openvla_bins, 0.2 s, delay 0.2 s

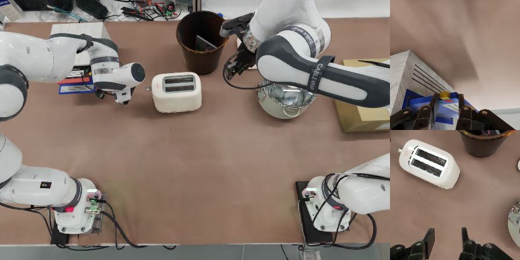R 138 -191 795, -19 29 94, 84 -44 30, 41. L -456 -196 1096, -70 4 71, -29 89 -34, 27. Camera 1061, -1 -35 -94

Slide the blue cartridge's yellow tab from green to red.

128 128 128 128 128 128 120 128 121 130 128 129 132 47
